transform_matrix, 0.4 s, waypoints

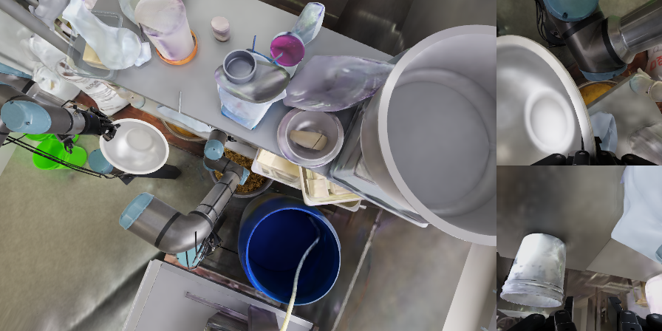R 622 67 203, 70 48 -53, -61 79 -8, 40. L 219 249 422, 21 11 -97, 24 96 16, 5. Camera 413 -270 1187, 6 6 -100, 70 -72 0
right matrix: -0.380 -0.609 0.696 0.622 -0.381 0.789 0.482 0.067 -0.843 -0.082 -0.532 0.203; gripper: 0.040
left matrix: -0.947 0.245 0.210 0.219 0.271 0.957 0.105 0.249 -0.176 0.156 -0.972 0.422; gripper: 0.005

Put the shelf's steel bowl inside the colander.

right matrix: -0.367 -0.655 0.660 0.527 -0.394 0.752 0.528 0.044 -0.843 -0.067 -0.534 0.199
left matrix: -0.949 0.239 0.207 0.219 0.266 0.957 0.116 0.248 -0.171 0.166 -0.971 0.421; gripper: 0.000
